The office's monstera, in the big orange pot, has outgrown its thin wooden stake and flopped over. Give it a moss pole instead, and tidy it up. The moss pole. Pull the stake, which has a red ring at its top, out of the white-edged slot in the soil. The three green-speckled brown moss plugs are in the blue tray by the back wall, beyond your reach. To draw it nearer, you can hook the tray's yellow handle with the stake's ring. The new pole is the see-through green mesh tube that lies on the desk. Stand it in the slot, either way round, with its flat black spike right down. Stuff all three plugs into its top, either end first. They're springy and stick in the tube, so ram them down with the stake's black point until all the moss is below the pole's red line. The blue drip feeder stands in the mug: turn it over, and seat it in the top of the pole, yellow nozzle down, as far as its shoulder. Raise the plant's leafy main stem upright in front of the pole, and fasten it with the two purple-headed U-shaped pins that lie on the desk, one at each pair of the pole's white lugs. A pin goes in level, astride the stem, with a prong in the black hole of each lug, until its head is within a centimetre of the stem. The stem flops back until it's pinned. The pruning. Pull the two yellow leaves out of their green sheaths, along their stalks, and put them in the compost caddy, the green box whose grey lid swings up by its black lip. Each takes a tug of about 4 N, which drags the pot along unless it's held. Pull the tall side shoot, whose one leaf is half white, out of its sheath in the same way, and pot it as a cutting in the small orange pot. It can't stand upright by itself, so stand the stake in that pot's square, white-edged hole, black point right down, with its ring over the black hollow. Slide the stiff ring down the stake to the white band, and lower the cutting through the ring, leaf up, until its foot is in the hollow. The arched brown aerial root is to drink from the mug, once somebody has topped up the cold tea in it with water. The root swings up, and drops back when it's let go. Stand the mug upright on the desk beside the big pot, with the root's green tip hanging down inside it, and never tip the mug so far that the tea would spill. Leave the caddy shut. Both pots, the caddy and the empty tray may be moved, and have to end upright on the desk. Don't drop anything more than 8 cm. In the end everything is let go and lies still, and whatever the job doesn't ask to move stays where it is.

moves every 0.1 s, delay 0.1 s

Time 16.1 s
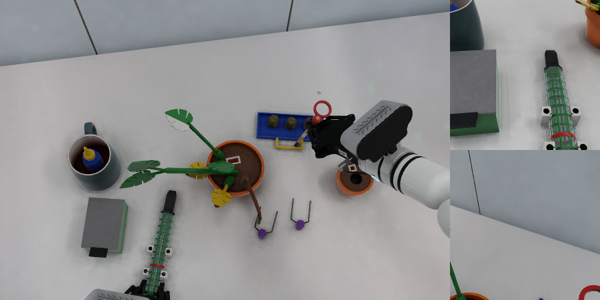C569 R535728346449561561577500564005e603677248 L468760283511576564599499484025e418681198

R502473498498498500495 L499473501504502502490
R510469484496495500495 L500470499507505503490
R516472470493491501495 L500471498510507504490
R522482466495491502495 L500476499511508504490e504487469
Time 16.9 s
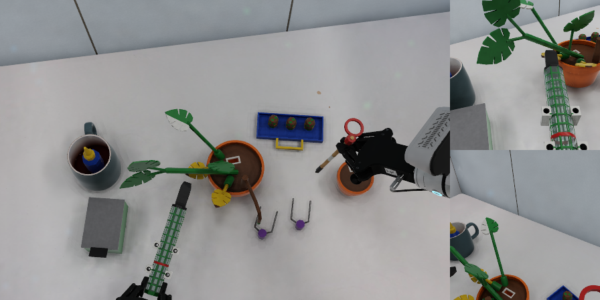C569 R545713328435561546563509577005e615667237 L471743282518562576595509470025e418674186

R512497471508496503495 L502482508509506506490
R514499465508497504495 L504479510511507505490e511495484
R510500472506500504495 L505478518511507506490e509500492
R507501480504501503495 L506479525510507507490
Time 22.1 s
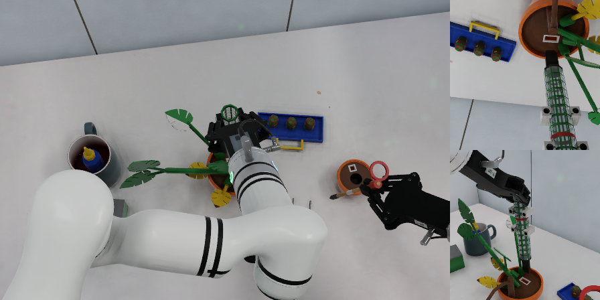C569 R551712314431550552560500580005e612669217 L501703338483563576403503475025e464638280

L506505498498504502490
L505504498
L505504498
L505504498
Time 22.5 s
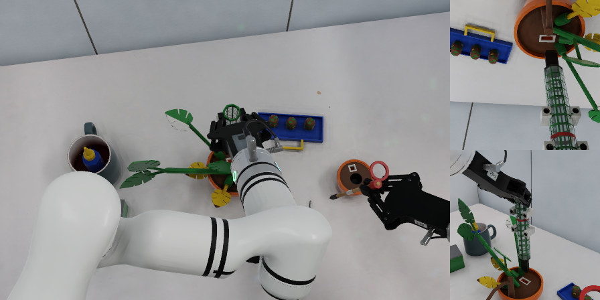C569 R551712314431550552560500580005e612669217 L501703339483563576403501477025e465637280

L504504498
L503502498
L502501499
hold
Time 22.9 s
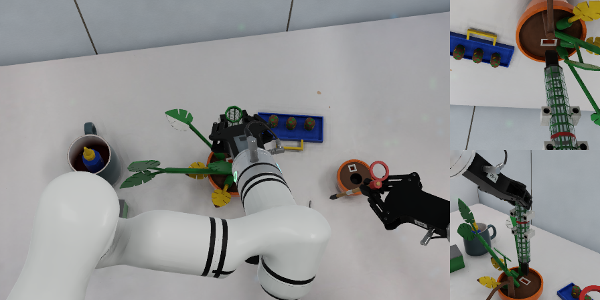C569 R551712314431550552560500580005e612669217 L502704338484564575402501478025e465638280

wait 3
L501501499
L501502499
L501504499499500500490
L500505500
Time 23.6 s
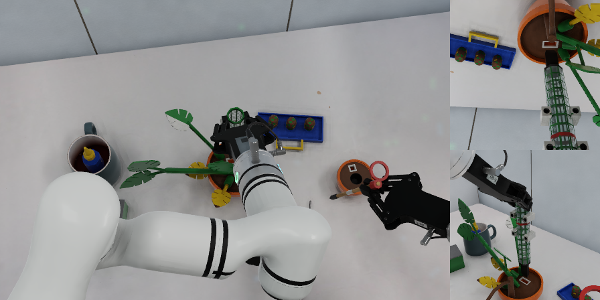C569 R551712314431550552560500580005e612669217 L503705338485564575402501479025e465638280

L500506499
L500507499
L500506500
L500506500e503496500
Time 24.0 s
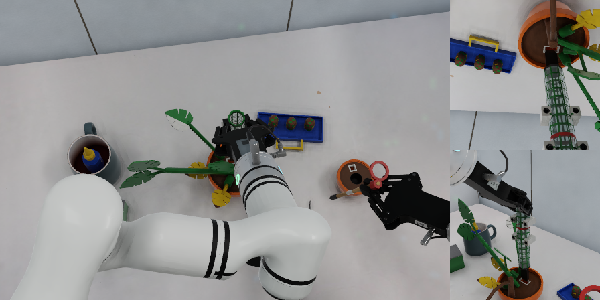C569 R551712314431550552560500580005e612669217 L503707337485565575402501479025e465639279

L499506500e504496500
L500504500
L500505501
L500507500
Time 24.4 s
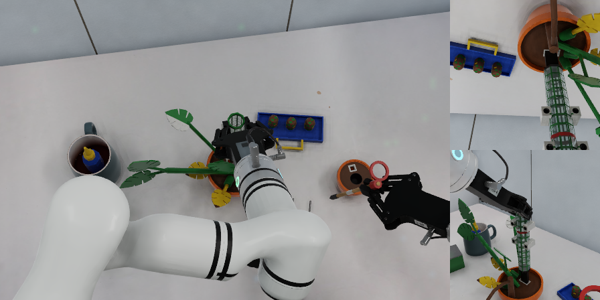C569 R551712314431550552560500580005e612669217 L503709338484565575402501479025e466639279

L500507500
L500507500
L501507499
L501507499
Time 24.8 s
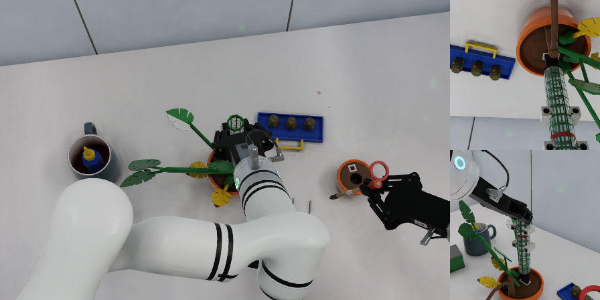C569 R551712314431550552560500580005e612669217 L503712338484565575402501479025e466640279

L501507500e504497499
L500508500e504497499
L501505500
L500506500
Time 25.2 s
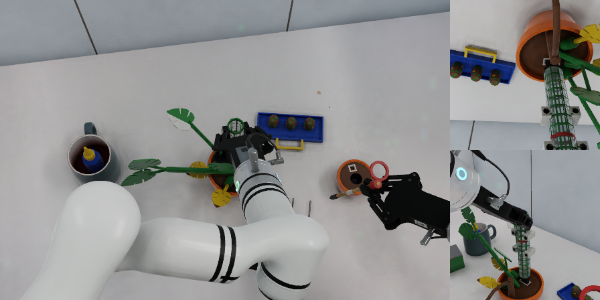C569 R551712314431550552560500580005e612669217 L503714338484565575402501479025e467640279

L500507499
L500506500
L500506500
L500507500
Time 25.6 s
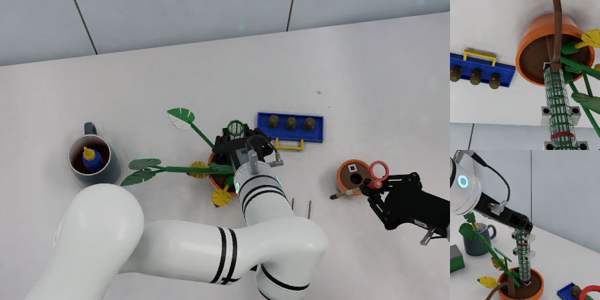C569 R551712314431550552560500580005e612669217 L503716338484565575402501479025e468641278

L500505500
L500504500
L500503500
L500502499
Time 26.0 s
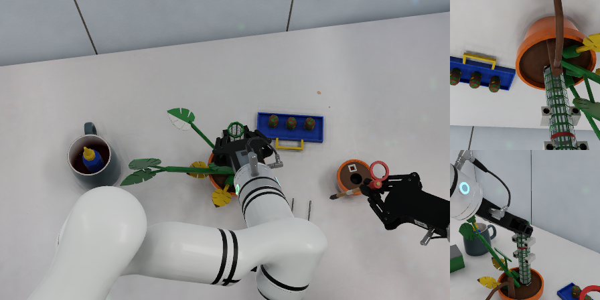C569 R551712314431550552560500580005e612669218 L503718338484565575402501479025e468642278

hold
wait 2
R497499504498502501495 L500501500499500501514
R495499507497503502495 L500501500499500501511
R488496515494506503495 L500500499500500500510
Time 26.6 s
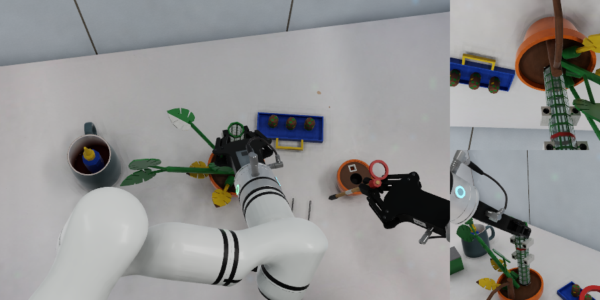C569 R550712315431550552562503579005e613669220 L503718338484565574402500479034e468642278

R484496522491510505495 L500500500
R481493526491510504495
R481493527490511505495 L498500501
R481492528491511505495 L500495498
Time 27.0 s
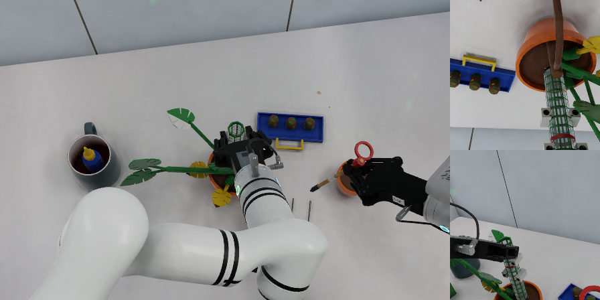C569 R543711324436554555573522564005e613670228 L503718337484565575402500479035e468642278

R480493528491511505495 L500490496
R479492527491510505495 L503481493500499498500
R479492525491510505495e482512534 L503476491500497496500
R484495518494507504495e483510525 L506479492500494492500
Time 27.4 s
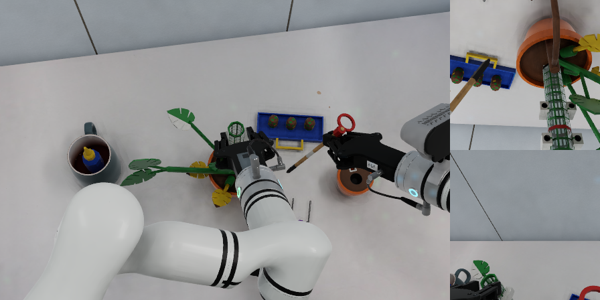C569 R536709335441558557581537546005e610673240 L504712334485566574403503477035e468640278

R488496512497504503495 L508486494500492490500
R495499506 L510493495499490488500
R497498502 L510497496499489486500
L510500497499489486500
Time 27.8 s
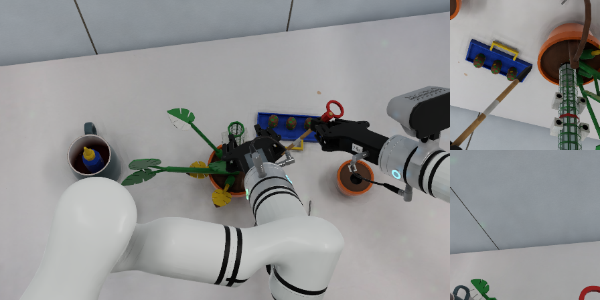C569 R533708338442558557581541541005e607675245 L508708332486569571409520463035e468638279

L510501498499489486500e502497500
L510502498499488485500e501497500
L510501499499489485500
L509501499499489485500
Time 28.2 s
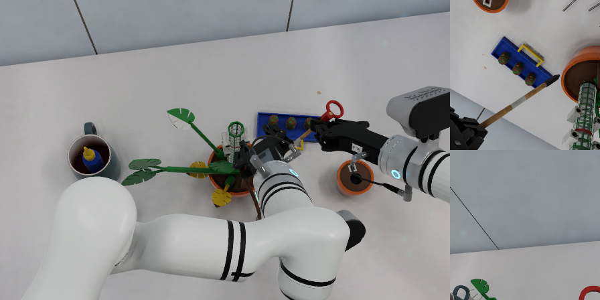C569 R533708338442558557581541542005e607675245 L512709332490572568423537449035e469638278

L509502499499489486500
L509503499499489486500
L509504499499489485500
L508503499499489485500
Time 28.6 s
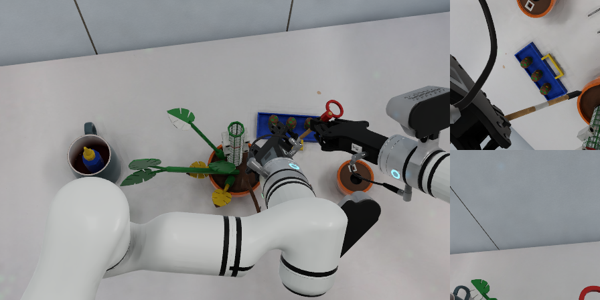C569 R533708338442558557581541542005e607675245 L515710332494575566442551437035e467640279

L508503499498489485500e496500501
L508503499498489485496e495499502
L506501500499489486500
L507501499500489485500
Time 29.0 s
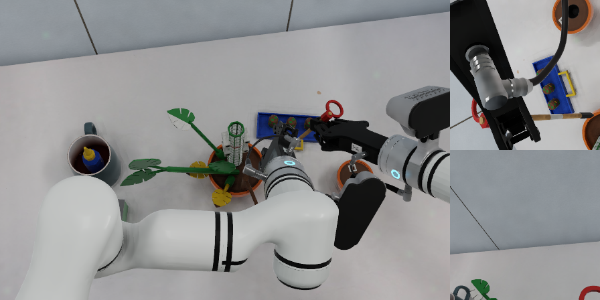C569 R533708338442558557581541542005e607675245 L518710331499577564466560428032e465642279

L507502499499489485500
L507502498499490485500
L506502499499489485500
L507502499499489485500e494503501
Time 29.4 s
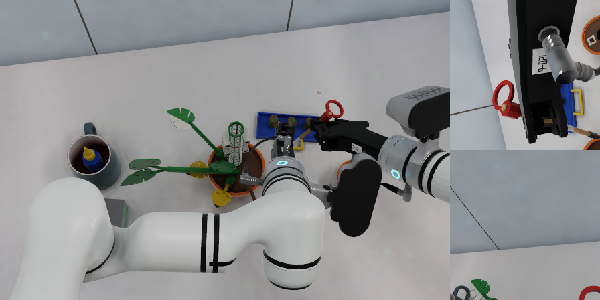C569 R533708338442558557581541542005e607675245 L520711331506577564492564424032e462645279

L507502499499489485500e494501501
L506500500499490486500
L505500500499490486500
L506500499499489485500
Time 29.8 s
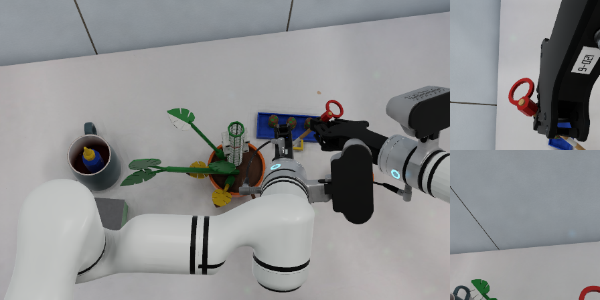C569 R533708338442558557581541542005e607675245 L523711331512576564518562424032e460648278

L506502498499489484500
L506502498500490484500
L506501499499490485500e493506499
L506501499499490485500e494504499
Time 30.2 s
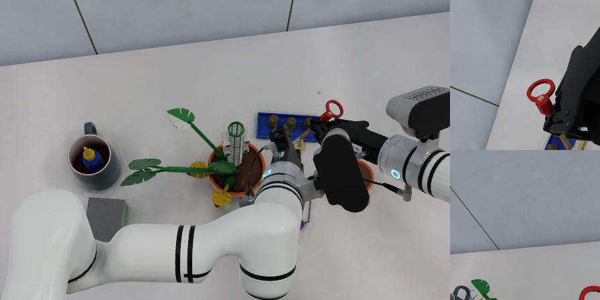C569 R533708338442558557581541542005e607675245 L525712331518573566544554428032e457653277

L505499500500490485500
L505501499500490485500
L506502498499490484500
L506502498499491485500e494509496
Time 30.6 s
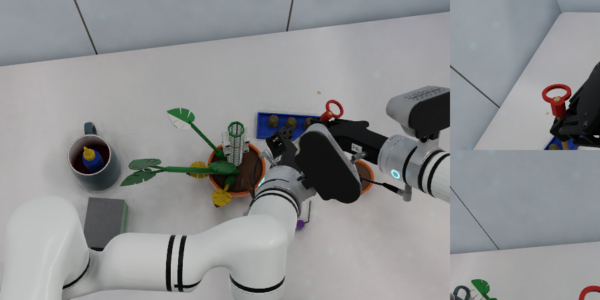C569 R533708338442558557581541542005e607675245 L527712331524568569566541437032e454656276

L505502499499491486500e495506498
L504500500500494490500
L502500499500497494500
L502501498499499497500
